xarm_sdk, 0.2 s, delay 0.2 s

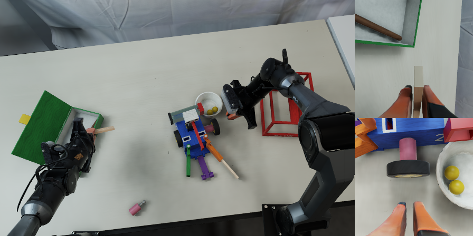R 326 -186 80, -11 43 -90, 99 11 -7, 0. L 304 243 136, 75 -10 -66, 65 -12 75, 5. Camera 9 -5 867, 39 -1 -92, -12 -99 -4
right.set_servo_cartesian([326.2, -186.3, 79.6, -175.5, -25.9, 94.6])
right.set_gripper_position(0)
left.set_servo_cartesian([304.2, 243.1, 136.2, 131.1, -1.4, 81.1])
left.set_gripper_position(47)

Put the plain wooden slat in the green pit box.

right.set_servo_cartesian([326.2, -186.3, 79.6, -175.6, -25.9, 94.6])
left.set_servo_cartesian([303.3, 279.2, 106.5, 144.7, 15.9, 106.6])
left.set_gripper_position(0)
